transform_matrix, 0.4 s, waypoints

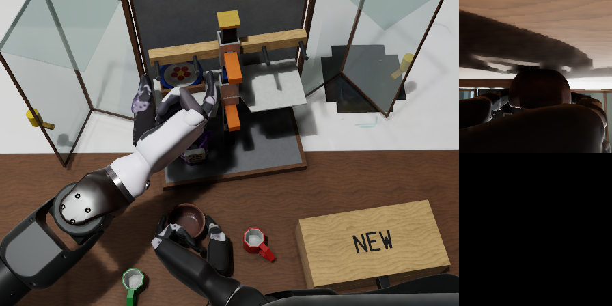R 413 121 26, 87 -3 -49, 2 100 -1, 61, tips -26 79 166, -28 160 171, -36 102 114, -47 103 106, -63 105 95. L 542 134 225, 98 16 14, 17 -98 -9, 75, tips 14 90 156, 12 181 151, 27 113 100, 43 111 100, 65 111 101. Camera 97 54 858, 46 0 -89, 1 -100 0
right matrix: -0.493 0.024 0.870 0.413 0.001 1.000 -0.028 0.121 -0.870 -0.013 -0.493 0.026; gripper: 0.061; thumb: -0.026 0.079 0.166; index: -0.028 0.160 0.171; middle: -0.036 0.102 0.114; ring: -0.047 0.103 0.106; little: -0.063 0.105 0.095
left matrix: -0.125 0.170 0.977 0.542 -0.111 -0.981 0.157 0.134 0.986 -0.088 0.142 0.225; gripper: 0.075; thumb: 0.014 0.090 0.156; index: 0.012 0.181 0.151; middle: 0.027 0.113 0.100; ring: 0.043 0.111 0.100; little: 0.065 0.111 0.101

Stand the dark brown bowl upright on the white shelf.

right matrix: -0.495 0.025 0.868 0.413 0.005 1.000 -0.026 0.123 -0.869 -0.009 -0.495 0.028; gripper: 0.042
left matrix: -0.126 0.170 0.977 0.542 -0.111 -0.981 0.156 0.134 0.986 -0.089 0.142 0.225; gripper: 0.080; thumb: 0.014 0.091 0.156; index: 0.012 0.180 0.152
